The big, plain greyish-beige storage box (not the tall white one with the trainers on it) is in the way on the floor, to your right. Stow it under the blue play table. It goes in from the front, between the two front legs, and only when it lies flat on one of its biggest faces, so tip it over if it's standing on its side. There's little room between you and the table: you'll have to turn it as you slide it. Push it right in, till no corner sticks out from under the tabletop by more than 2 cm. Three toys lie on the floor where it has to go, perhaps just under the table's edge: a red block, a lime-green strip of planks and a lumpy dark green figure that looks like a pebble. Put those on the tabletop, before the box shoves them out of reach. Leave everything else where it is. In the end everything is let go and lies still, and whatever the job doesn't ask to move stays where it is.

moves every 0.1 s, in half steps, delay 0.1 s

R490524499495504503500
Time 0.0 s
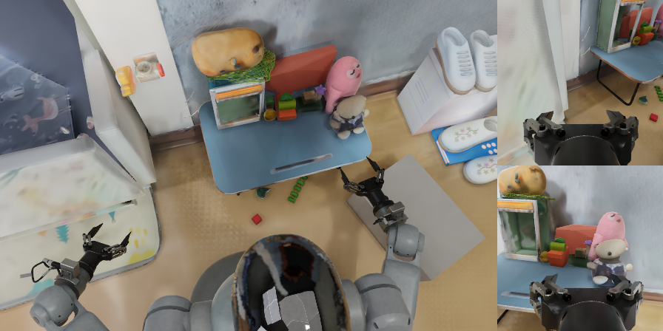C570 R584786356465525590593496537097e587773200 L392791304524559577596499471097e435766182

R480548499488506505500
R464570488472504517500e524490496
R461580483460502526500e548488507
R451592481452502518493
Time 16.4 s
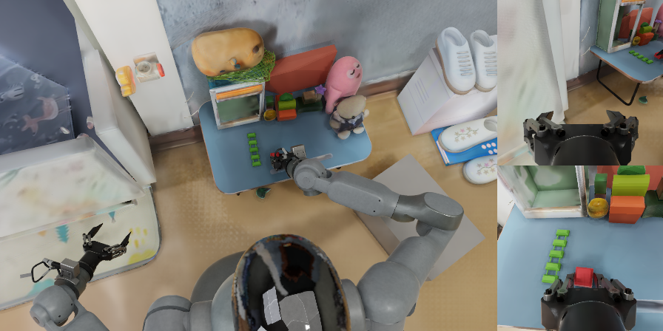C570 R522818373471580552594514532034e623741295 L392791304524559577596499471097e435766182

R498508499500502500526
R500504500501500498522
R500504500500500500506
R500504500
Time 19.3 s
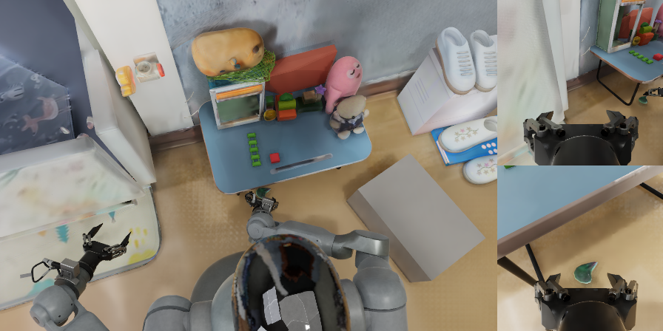C570 R510867350503580560596515475087e589777277 L392791304524559577596499471097e435766182

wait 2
R500514508499504504500
R498530514500510506500
R501552521500512506500
R498570522498510508500
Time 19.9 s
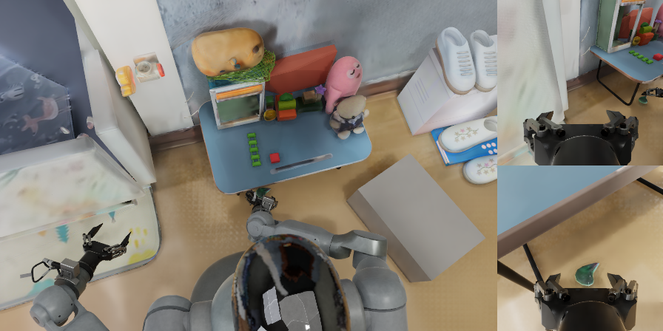C570 R510869352503580560594517472087e587778277 L392791304524559577596499471097e435766182

R506566524499508504500
R507554521
R503536511
R502520509
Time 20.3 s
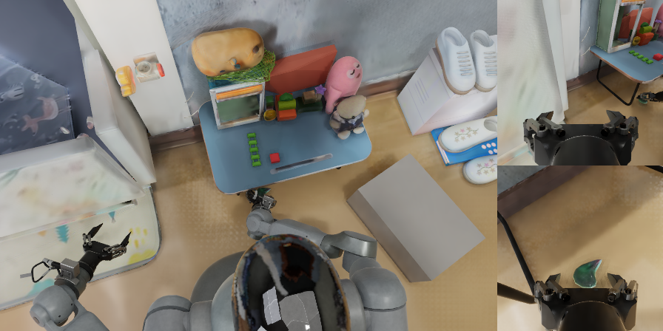C570 R510882356503580560592520468087e580780277 L392791304524559577596499471097e435766182

R500508506500502500460
R499502502500502500460
R499498502499502502460
R502498501500502500460
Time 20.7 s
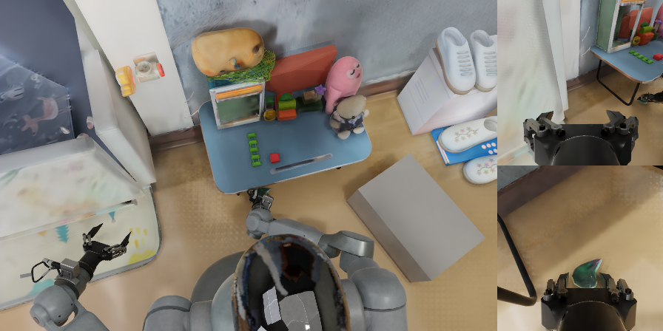C570 R510884357504580560592520467051e578780277 L392791304524559577596499471097e435766182

R502498501500500500460
R499498502502500501460
R499498502500500500460
R500486494
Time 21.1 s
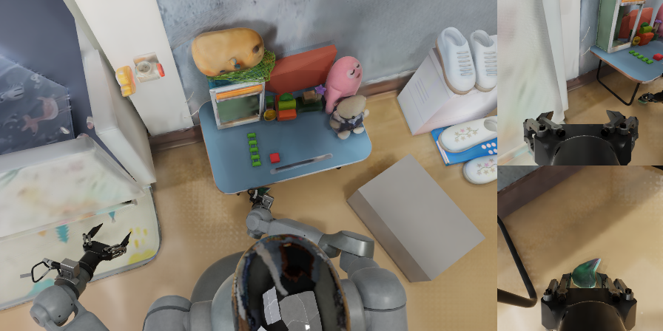C570 R510884357504580560592520466047e579780277 L392791304524559577596499471097e435766182

R501472488500498500490
R503450480
R514438473502496501490
R511444476
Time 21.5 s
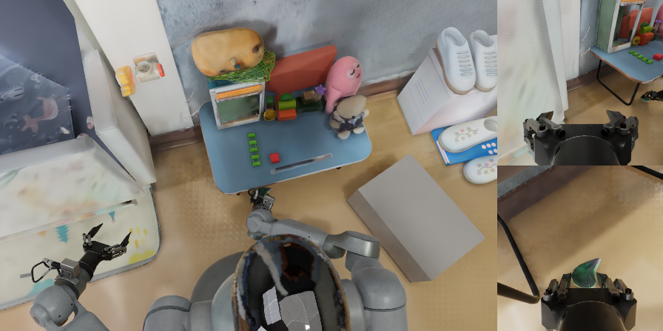C570 R511877355504580560592520467047e583779276 L392791304524559577596499471097e435766182

R512460480
R507480489
R501494496
hold
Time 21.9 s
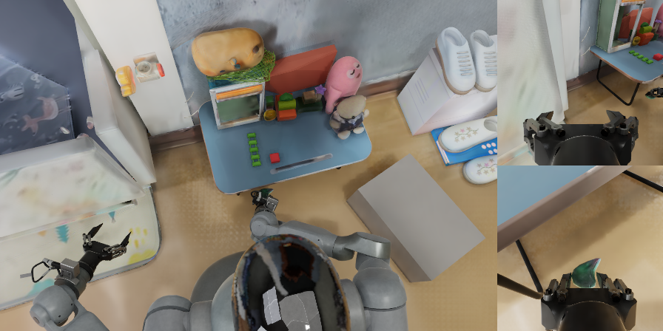C570 R513870352503580560592521468047e590778276 L392791304524559577596499471097e435766182

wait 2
R511478489
R520454481500498500490
R536422473502496501490
R553400465502494501490
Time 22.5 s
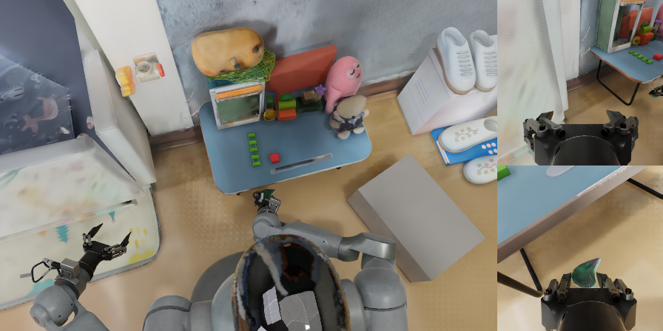C570 R516863349503580560593520469047e595776274 L392791304524559577596499471097e435766182

R562392463504494501490e592466465
R565390468504496501490e588464460
R566388472502496501490
R563384482
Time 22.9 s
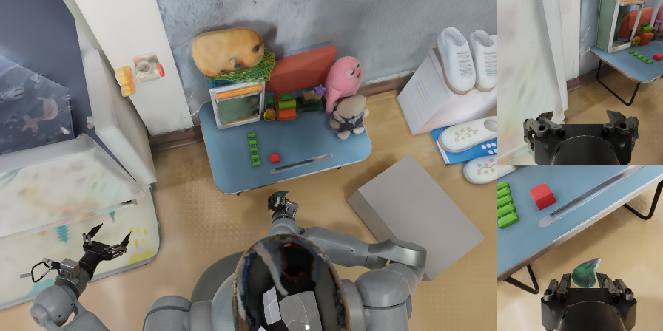C570 R528842341501579561594520473047e612769269 L392791304524559577596499471097e435766182

R558384499502494501490
R550382516504492501490e559450487
R544396560506496500490e537462502
R535420586
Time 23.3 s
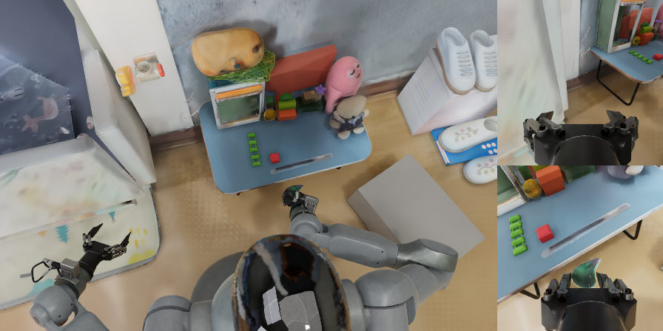C570 R539820342498579562595520478046e625759268 L392791304524559577596499471097e435766182

R528444619
R525466631504500499490
R522492632
R521510630
